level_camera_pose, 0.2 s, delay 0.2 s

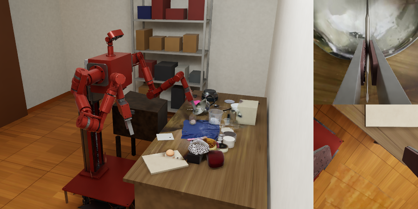R -151 660 1403, 23 97 -4, 30 -11 -95, 94. L 311 800 2116, 40 91 -4, -8 0 -100, 5. Camera 843, 0 34 94, 100 0 0
R462665601523597496530489405094 L578700779540591496492500400005

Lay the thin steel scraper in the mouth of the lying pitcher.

R462665601523597496530489405093 L579701779541591497492500400000
